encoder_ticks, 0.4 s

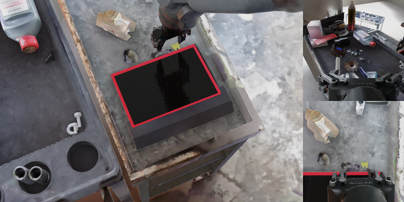R joints -154 -79 69 67 154 -34 26, 559 -112 -142, 9 1 -100, 21 -98 1, 54. L joints 143 -53 -112 -121 -53 35 52, 291 455 174, 73 -33 -59, -38 -92 5, 102. Camera 79 25 865, 31 -6 -95, -18 -98 0
292,1147,2837,2813,3798,1657,2345,54,3678,1441,773,666,1443,2442,2644,102

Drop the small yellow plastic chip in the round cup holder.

266,1124,2872,2764,3849,1622,2394,67,3678,1441,773,666,1443,2442,2644,102
